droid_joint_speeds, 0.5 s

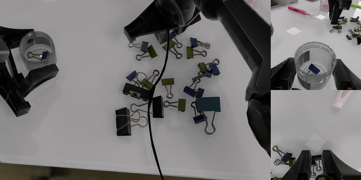R joints 27 132 -110 -1 67 -2, 414 -75 14, 0 0 -100, 55 -84 0, 14. L joints -2 121 -40 66 -57 -22, 353 126 28, 50 -76 -41, -83 -56 2, 50. Camera 10 1 853, 34 -3 -94, 5 -100 5

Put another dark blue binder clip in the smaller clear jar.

[0.01, -0.20, 0.06, 0.02, 0.00, 0.00, 0.90, 0.00, 0.00, 0.00, 0.00, 0.00, 0.00, 0.51]
